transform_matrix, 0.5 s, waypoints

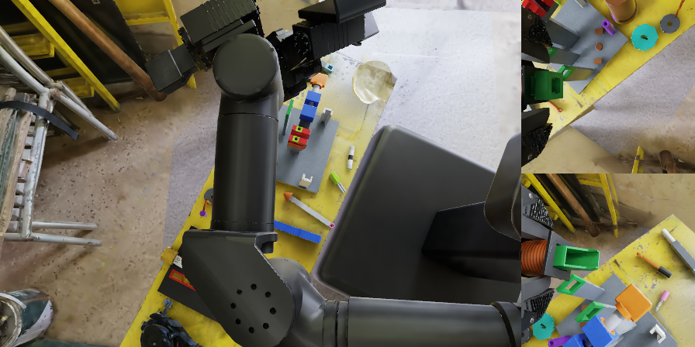R 448 -36 233, 38 -4 -93, -75 58 -33, 42. L 475 -2 248, -4 -15 -99, 79 -61 6, 53. Camera 314 268 913, 9 -18 -98, -90 -44 0
right matrix: -0.547 -0.748 0.377 0.448 -0.815 0.578 -0.037 -0.036 -0.190 -0.327 -0.926 0.233; gripper: 0.042
left matrix: 0.614 0.788 -0.043 0.475 0.776 -0.613 -0.150 -0.002 -0.145 0.059 -0.988 0.248; gripper: 0.053

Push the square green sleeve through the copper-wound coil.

right matrix: -0.548 -0.747 0.376 0.448 -0.815 0.579 -0.038 -0.036 -0.189 -0.327 -0.926 0.233; gripper: 0.000
left matrix: 0.615 0.788 -0.043 0.474 0.776 -0.613 -0.150 -0.003 -0.144 0.059 -0.988 0.238; gripper: 0.012
